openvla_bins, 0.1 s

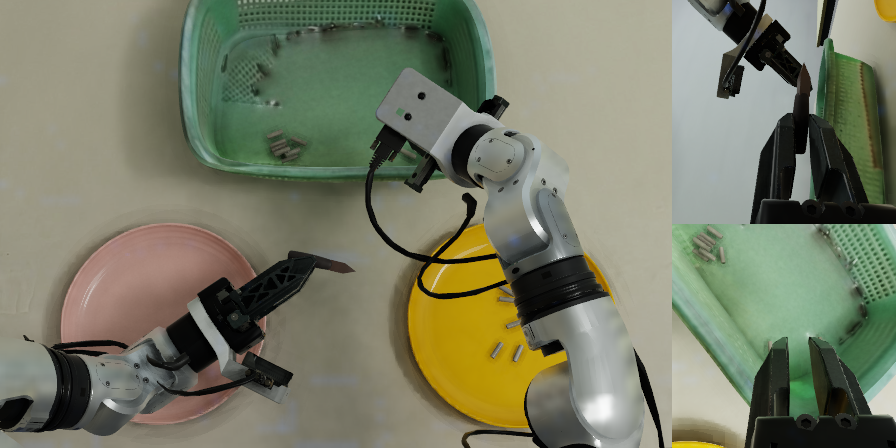R 76 -93 892, -41 -32 85, 55 -84 -6, 14. L -28 38 848, 82 -56 8, 4 20 98, 11. Camera 927, 0 -30 -95

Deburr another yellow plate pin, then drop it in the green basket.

134 137 123 126 130 112 44 128 128 128 128 128 128 0
